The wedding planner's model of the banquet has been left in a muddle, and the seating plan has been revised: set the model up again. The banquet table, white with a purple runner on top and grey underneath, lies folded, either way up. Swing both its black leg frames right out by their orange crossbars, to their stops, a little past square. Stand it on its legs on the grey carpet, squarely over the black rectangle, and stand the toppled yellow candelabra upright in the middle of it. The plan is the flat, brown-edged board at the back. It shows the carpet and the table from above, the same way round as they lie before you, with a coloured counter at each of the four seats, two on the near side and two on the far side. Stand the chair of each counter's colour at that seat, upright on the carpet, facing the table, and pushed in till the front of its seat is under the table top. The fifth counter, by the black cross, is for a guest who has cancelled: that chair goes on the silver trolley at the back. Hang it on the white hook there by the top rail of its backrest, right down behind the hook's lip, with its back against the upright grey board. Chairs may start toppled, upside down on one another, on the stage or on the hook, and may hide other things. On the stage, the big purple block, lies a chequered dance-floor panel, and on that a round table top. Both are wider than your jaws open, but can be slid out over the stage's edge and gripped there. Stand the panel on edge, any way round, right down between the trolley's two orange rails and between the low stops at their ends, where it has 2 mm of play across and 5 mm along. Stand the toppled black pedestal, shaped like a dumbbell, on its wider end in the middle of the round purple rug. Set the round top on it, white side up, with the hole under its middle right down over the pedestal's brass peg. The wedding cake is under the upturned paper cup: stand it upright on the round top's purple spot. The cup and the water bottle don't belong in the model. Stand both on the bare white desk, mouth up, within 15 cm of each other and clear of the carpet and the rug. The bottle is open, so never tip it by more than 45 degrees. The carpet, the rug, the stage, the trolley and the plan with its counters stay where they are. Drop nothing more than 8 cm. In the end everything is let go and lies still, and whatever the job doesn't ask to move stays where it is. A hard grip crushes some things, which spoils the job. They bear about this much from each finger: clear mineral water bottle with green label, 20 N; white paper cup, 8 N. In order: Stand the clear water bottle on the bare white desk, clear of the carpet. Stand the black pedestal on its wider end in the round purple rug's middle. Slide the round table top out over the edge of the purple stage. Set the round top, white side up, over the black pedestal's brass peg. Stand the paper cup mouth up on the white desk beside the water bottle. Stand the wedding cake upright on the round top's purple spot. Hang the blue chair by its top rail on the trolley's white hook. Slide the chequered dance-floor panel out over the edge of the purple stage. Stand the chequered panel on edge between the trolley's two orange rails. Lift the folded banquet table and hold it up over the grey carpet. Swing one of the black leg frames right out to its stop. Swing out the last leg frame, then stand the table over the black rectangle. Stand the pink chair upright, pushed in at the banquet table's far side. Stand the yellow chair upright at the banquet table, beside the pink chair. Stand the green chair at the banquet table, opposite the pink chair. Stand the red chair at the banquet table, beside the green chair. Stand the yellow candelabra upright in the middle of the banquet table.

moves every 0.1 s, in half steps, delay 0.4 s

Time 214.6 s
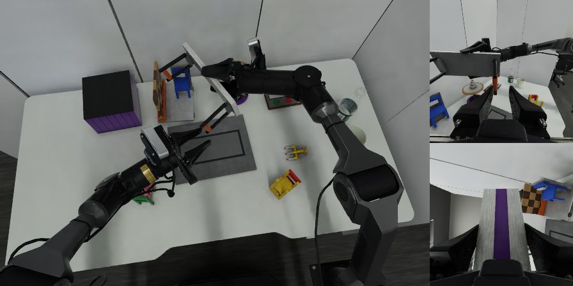C569 R496644347403518518520597512084 L498653313582503558558499418032

L487504509
L493502505
L496502502
hold
hold
hold
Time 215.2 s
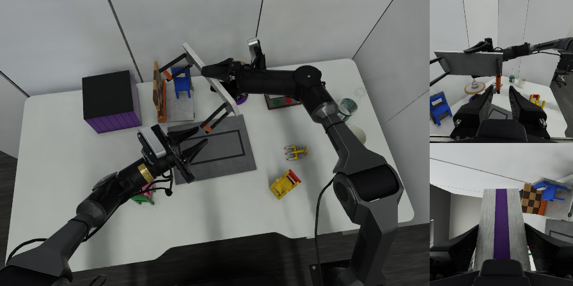C569 R496644347403518518520597512084 L496653314581503559559499419032

hold
L478504502498492504500
L453508503497486506500
R493512491511494493490 L437514521493474511500
R488526485524488485490 L435520539490466517500
R484538480534482480490 L434524549488460519500
R482546478539478476490 L430524553486456517500
R481548476541476476490 L426524548482456516500
